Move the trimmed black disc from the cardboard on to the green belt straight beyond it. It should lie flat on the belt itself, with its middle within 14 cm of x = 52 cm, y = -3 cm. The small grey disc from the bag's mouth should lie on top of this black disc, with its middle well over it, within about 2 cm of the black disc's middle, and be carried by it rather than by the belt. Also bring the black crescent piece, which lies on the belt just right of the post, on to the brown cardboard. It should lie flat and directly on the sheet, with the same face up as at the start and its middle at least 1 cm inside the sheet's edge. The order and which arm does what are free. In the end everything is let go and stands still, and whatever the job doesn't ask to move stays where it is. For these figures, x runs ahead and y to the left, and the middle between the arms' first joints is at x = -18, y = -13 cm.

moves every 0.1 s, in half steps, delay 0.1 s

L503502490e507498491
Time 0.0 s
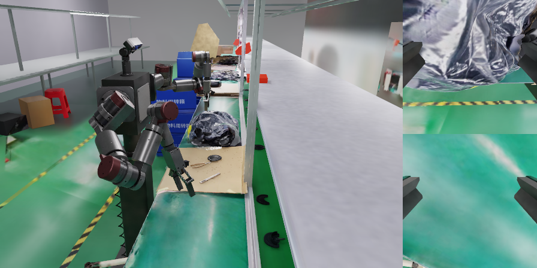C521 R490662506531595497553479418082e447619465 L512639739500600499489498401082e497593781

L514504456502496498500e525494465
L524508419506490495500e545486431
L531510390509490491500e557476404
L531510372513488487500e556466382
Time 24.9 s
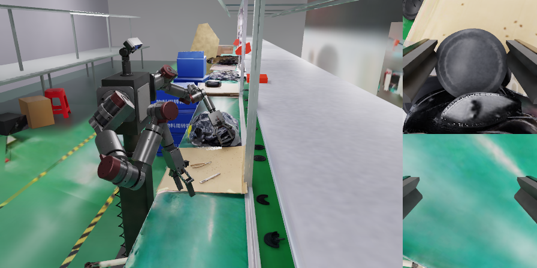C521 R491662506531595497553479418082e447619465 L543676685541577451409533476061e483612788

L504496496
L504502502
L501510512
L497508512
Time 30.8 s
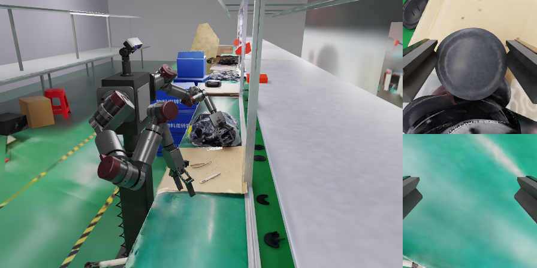C521 R491662506531595497553479418082e447619465 L546674678542576450409534475061e488616781

L555492488496486498500e515512474
L577488482494482501500e524516457
L592482477490476501500e527520447
L600480472486472503500e530520435
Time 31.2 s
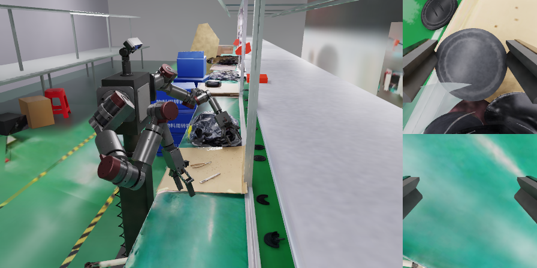C521 R491662506531595497553479418082e447619465 L562672676549574454414532460061e492618773

L601482468486470505500e531518425
L597484464487468507500e532514416
L587490461485468510500e529510411
L574496458485468512500e525506407
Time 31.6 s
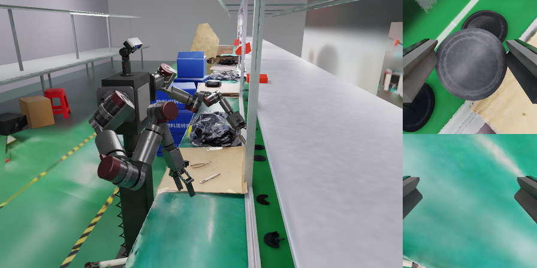C521 R491662506531595497553479418082e447619465 L584670670556572460426522437061e498621757

L556504456487470515500e522500403
L539510452490474517500e518494404
L525514453492476517500e511490410
L511518455494480517500e506490417
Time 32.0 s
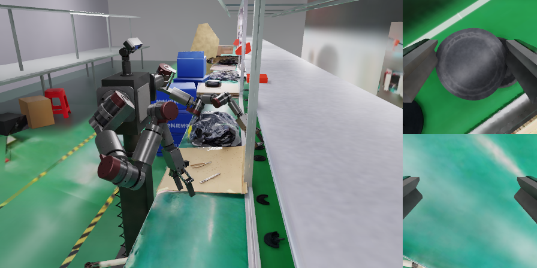C521 R491662506531595497553479418082e447619465 L594673663555576467440509420061e502621739

L500520458493484515500e503490429
L494518464495486513500e500490444
L493514475499492510500e500490456
L494506482499496506500e499492474
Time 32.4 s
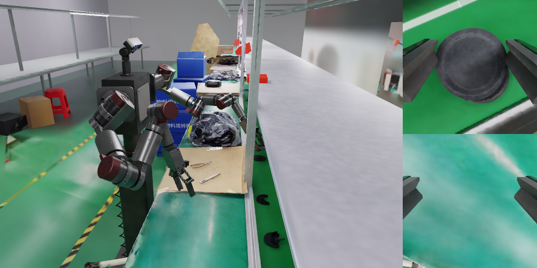C521 R491662506531595497553479418082e447619465 L594677657551581470449501414061e502620727

L497502490e499496490
hold
hold
hold
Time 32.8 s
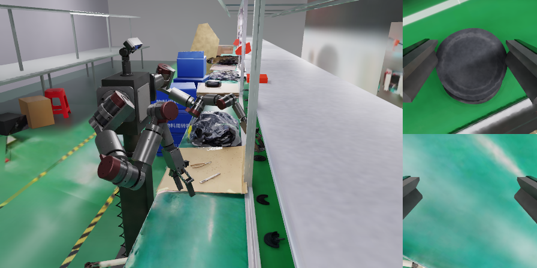C521 R491662506531595497553479418082e447619465 L593677656550581470449500414061e502620724

hold
L500520500e496506498
L500558500e487520495
L498566502e485522495
L496536500e492512497
L498510500
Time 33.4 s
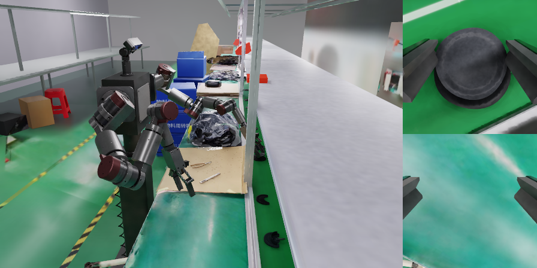C521 R491662506531595497553479418082e447619465 L593687656550581470450499414061e500622724

hold
hold
hold
L500504500
L500508500
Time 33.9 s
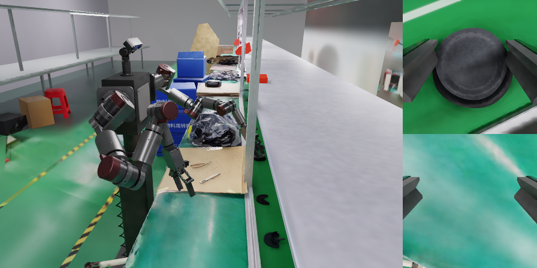C521 R491662506531595497553479418082e447619465 L593687656550581470450500414061e500622724

L500508500
L500504500
L498502500500500500523
L498502500500500500523
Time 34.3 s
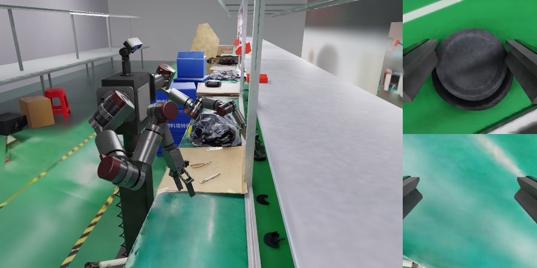C521 R491662506531595497553479418082e447619465 L594688656551581470449500414067e500622724

L500502502500500500516
hold
hold
hold
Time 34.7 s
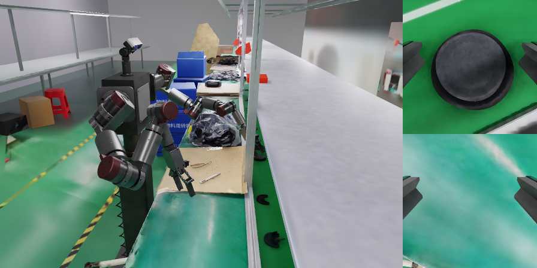C521 R491662506531595497553479418082e447619465 L594688656551581470449500414082e500623724

hold
L496490500
L496478502
L496472504
L496472504
L498472502
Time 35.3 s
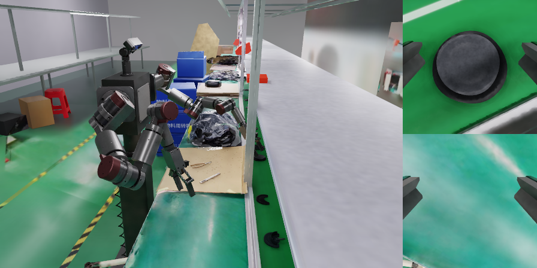C521 R491662506531595497553479418082e447619465 L592683656550581470449500414082e500622725

L500482502
L496482504
L491478507
L491474507
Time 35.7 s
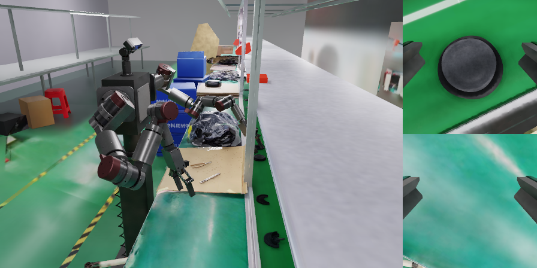C521 R491662506531595497553479418082e447619465 L591679656550581470449500414082e501621727

L491474507
L491474507
L491476507
L491474507
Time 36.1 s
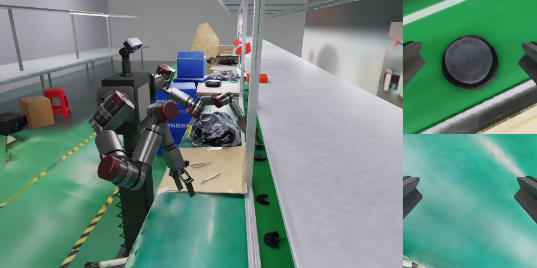C521 R491662506531595497553479418082e447619465 L589674658550581470449500414082e502621729

L495482507
L495482507
L490478505
L491474507
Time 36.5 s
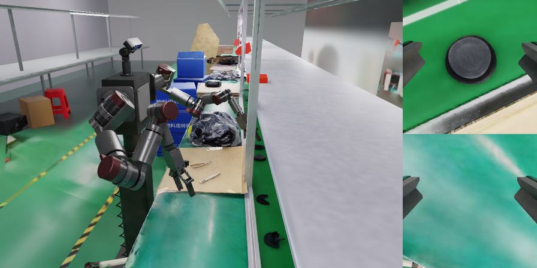C521 R491662506531595497553479418082e447619465 L587670659550581470449500414082e502620730

L491474507
L496486504
hold
hold
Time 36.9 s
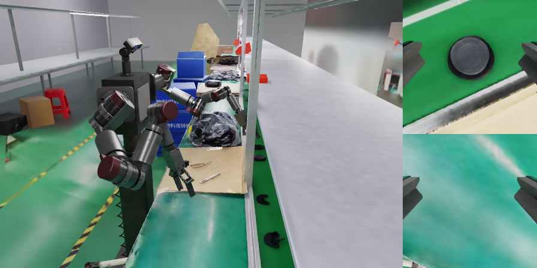C521 R491662506531595497553479418082e447619465 L586666660551581470449500414082e503620731

hold
R509500507502502500500e502502502
R530498523510506497500e511508509
R561494544519512494500e518516520
R587494564529518493500e529522531
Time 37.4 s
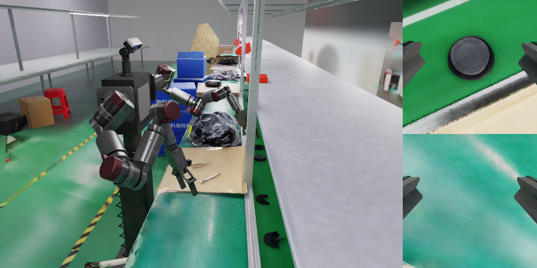C521 R497661510533594502548484414082e450620467 L586666660551581470449500414082e503620731

R612492575533522491500e536526541
R630496577533526493500e545526552
R644500576533530493500e550526561
R654508571529532493500e553524569
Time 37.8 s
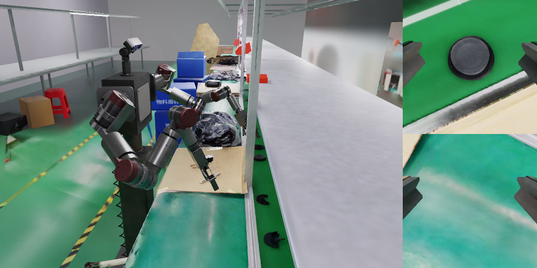C521 R524660525541589517529505404082e459625477 L586666660551581470449500414082e503620731

R655520565523532494500e556518575
R651530557516530494500e554514581
R642542548508528495500e553508585
R627546543501526494500e547502584
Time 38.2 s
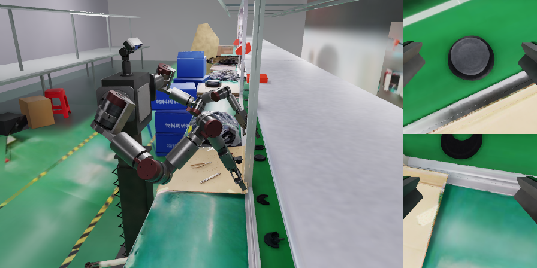C521 R557667535549585517506516401082e469628493 L586666660551581470449500414082e503620731

R612548537493520493500e542498582
R596546531487516493500e536492579
R579538524485512493500e532490573
R564528520483508492500e523490564
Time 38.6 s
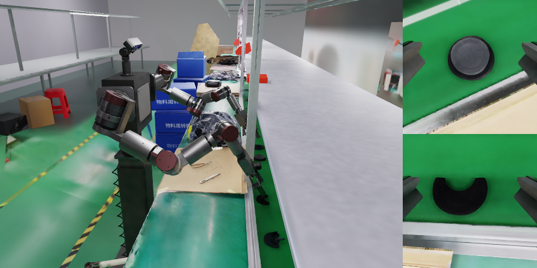C521 R578677540555584503493508401082e477627508 L586666660551581470449500414082e503620731

R550520515485504491500e517490551
R535512513487502495500e512492537
R519506508494502497500e508494523
R507500507e501500508
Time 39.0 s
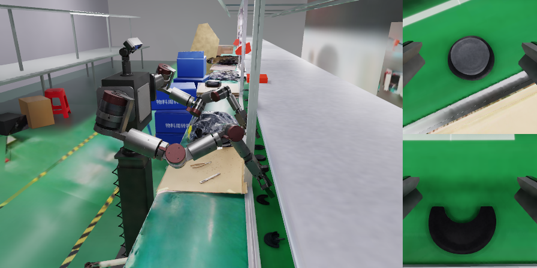C521 R586681542558581494490500401082e480626517 L586666660551581470449500414082e503620731

hold
hold
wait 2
R500518502e498504502
R501548506e491514507
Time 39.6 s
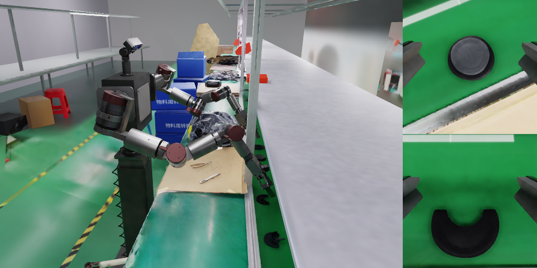C521 R587681542559581494490500401082e480626518 L586666660551581470449500414082e503620731

R499554506e489518509
R496530504e495510507
R498508502
hold
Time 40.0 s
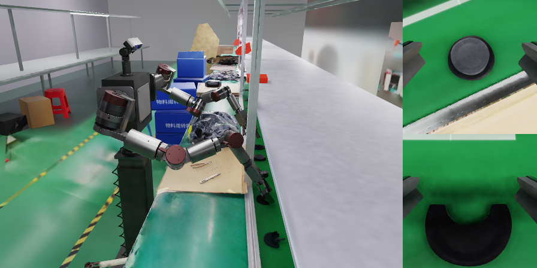C521 R586689543559581494490500401082e478629519 L586666660551581470449500414082e503620731

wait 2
R500508498
R500518496
R496516498
R490512499
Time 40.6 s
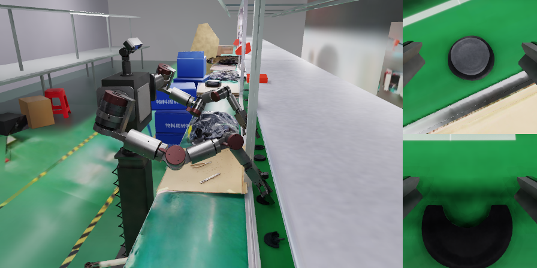C521 R586691543559581494490500401082e478630519 L586666660551581470449500414082e503620731

R486508499
R486504501e485518508
R490502499e487514513
R492504503
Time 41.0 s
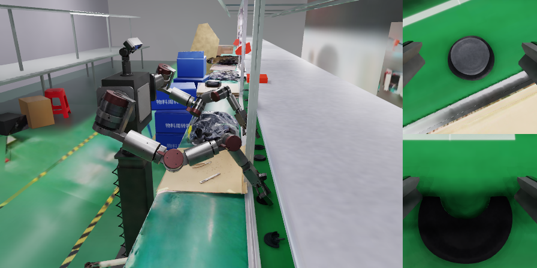C521 R584692543559580494489500401082e476632519 L586666660551581470449500414082e503620731

R496502500500500500495
R498500500500500500495
R498502500500498500489
R500500500500500500489
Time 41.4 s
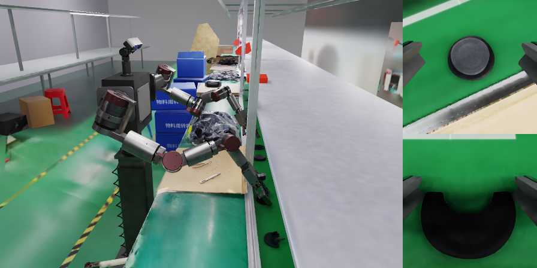C521 R583692543559580494490500400079e475633519 L586666660551581470449500414082e503620731

R500500498500500502490
R500500500500500500495
R500500500500500500495
R500490500500500500495
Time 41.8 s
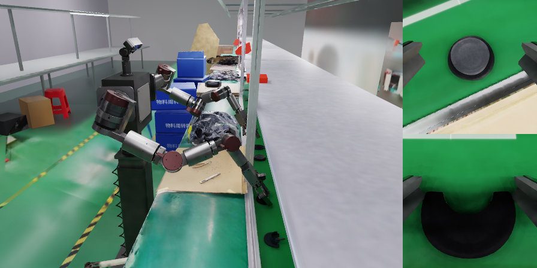C521 R583692543559581494490500400079e475632519 L586666660551581470449500414082e503620731

R500476498500500500505
R498472498
R500472498
R499476492e499500506
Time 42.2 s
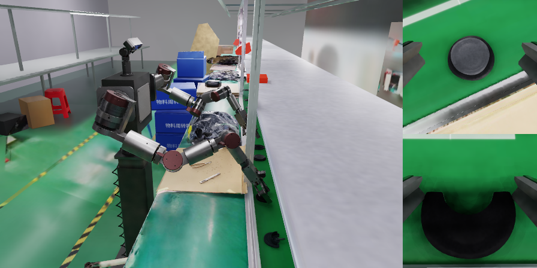C521 R583687543559581494490500401079e476632519 L586666660551581470449500414082e503620731

R498478484e496504504
R496480482
R496480480
R496480478
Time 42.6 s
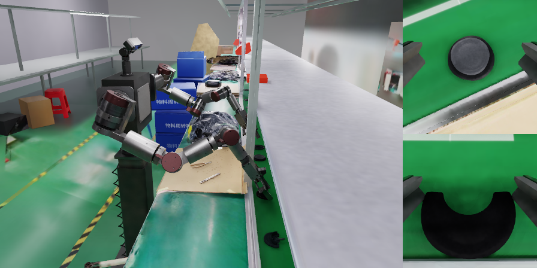C521 R582682539559581494490500400079e476631518 L586666660551581470449500414082e503620731

R496480480
R498480480
R498480480e498502500
R496478478e496502502
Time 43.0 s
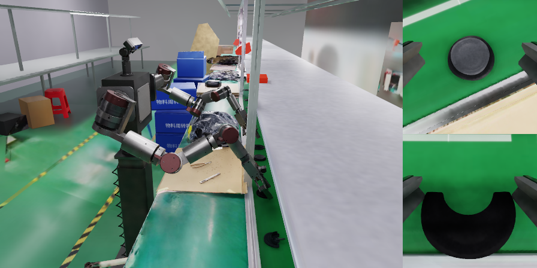C521 R582677535559581494490500400079e476631516 L586666660551581470449500414082e503620731

R494482482
R496482480
R498484484
R498484484
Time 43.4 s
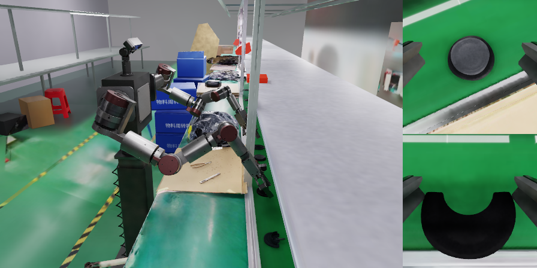C521 R581675532559581494490500401079e476631515 L586666660551581470449500414082e503620731

R498480482
R496480480
R499488488e499502506
R500496496e499504510
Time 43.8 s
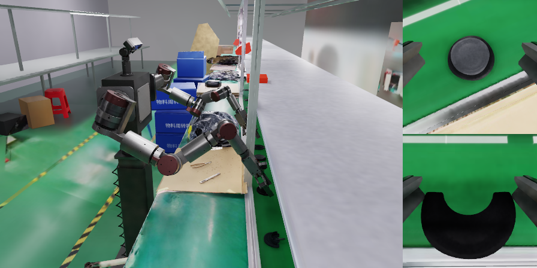C521 R581670528559581494490500401079e476630514 L586666660551581470449500414082e503620731

R498502502
hold
hold
R496502504e498504500
R485504514500498498500e490512499
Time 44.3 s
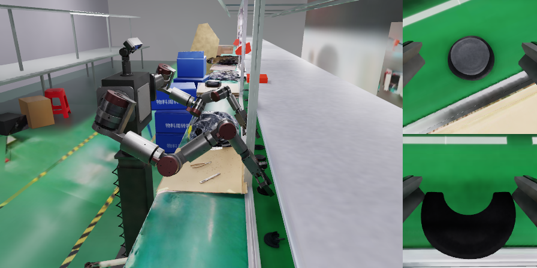C521 R580670528559581494490500401079e475631514 L586666660551581470449500414082e503620731

R469506527498494496500e479524496
R452512541498492498500e471532493
R435516555498490498500e465538491
R420520564500486496500e455544489
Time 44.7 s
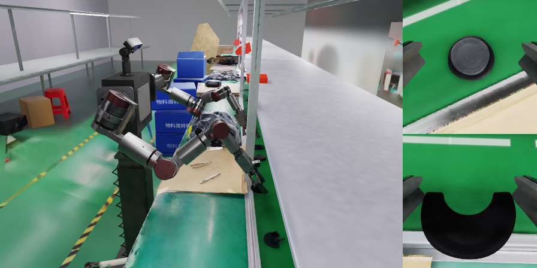C521 R571671537561579496495499400079e470636513 L586666660551581470449500414082e503620731

R407526570500484498500e448546487
R395530571500482500500e449542489
R390528569500482500500e449538489
R392526561500484500500e451532489
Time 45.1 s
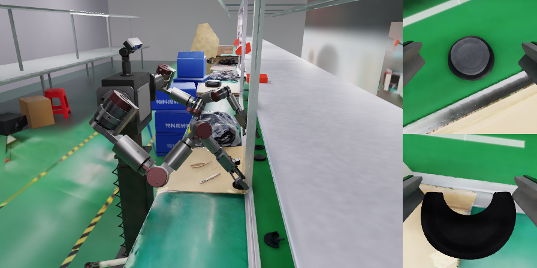C521 R550676552563578504507500400079e460644511 L586666660551581470449500414082e503620731

R405522550500486502500e459526490
R425518538500488502500e469518493
R456510523500492500500e479512496
R483506508e492504499
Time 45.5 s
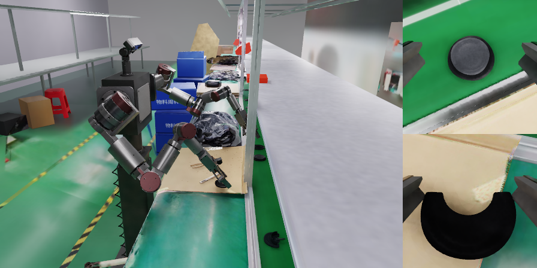C521 R535679561562578510516500401079e454649509 L586666660551581470449500414082e503620731

R496502500
hold
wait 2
R501512512e497504506
R503536530e490510517
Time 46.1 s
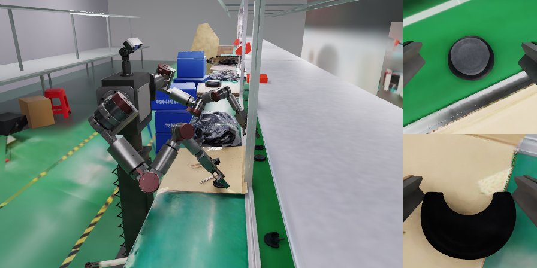C521 R534680561562578510516500401079e452649510 L586666660551581470449500414082e503620731

R501542534e486512520
R500522518e493506511
R499504506
hold
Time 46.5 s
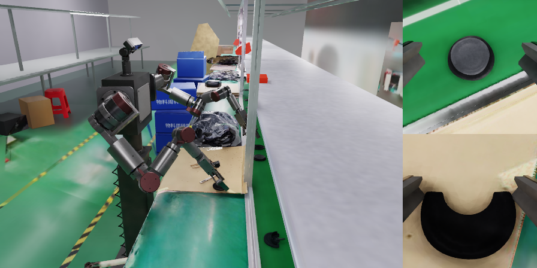C521 R534686566562578510516500401079e451651512 L586666660551581470449500414082e503620731

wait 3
R500504500
R500508500
R500506500
R500504498
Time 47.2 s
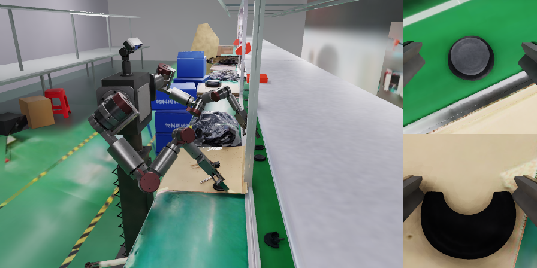C521 R534687566562578510516500401079e450651512 L586666660551581470449500414082e503620731

R500502498500500500514
hold
hold
hold
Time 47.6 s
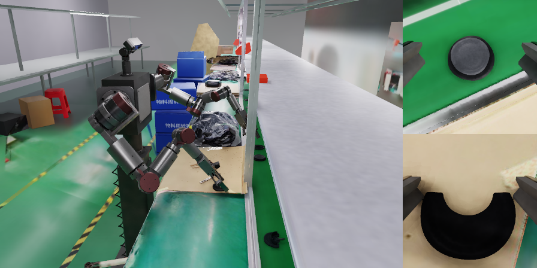C521 R534687566562578510516500401081e450651512 L586666660551581470449500414082e503620731

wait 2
R500488500
R500476500
R500470502
R502470502
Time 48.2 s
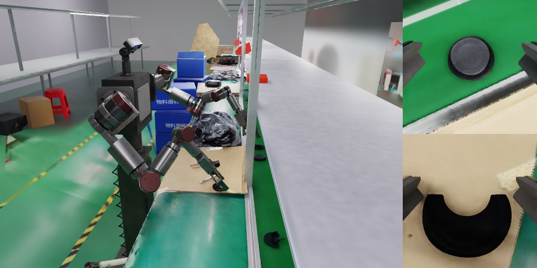C521 R534683565561578510516500401081e452650512 L586666660551581470449500414082e503620731

R502476502
R496476500
R492474499
R494472499
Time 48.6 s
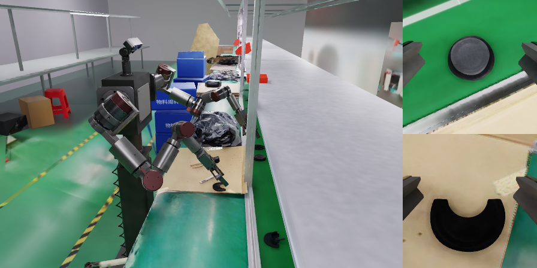C521 R533678565562578510516500401081e455649514 L586666660551581470449500414082e503620731

R492472501
R492472501
R492472499
R494476501
